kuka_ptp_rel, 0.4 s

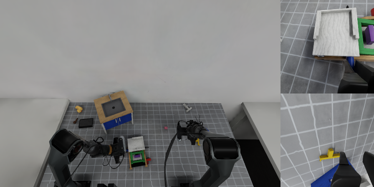R joints 1 99 -40 -41 20 -48, 317 -348 79, 30 -24 -92, 95 -5 32, 34. L joints -31 110 -23 44 -33 3, 217 67 42, 22 -58 -78, -97 -16 -16, 13. Camera -78 -27 965, 63 1 -78, 1 -100 0

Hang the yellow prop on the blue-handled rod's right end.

R: PTP_REL {A1 -2.38, A2 2.48, A3 -5.16, A4 7.59, A5 7.87, A6 -8.70}
R: GRIP(33.8)
L: GRIP(0.0)
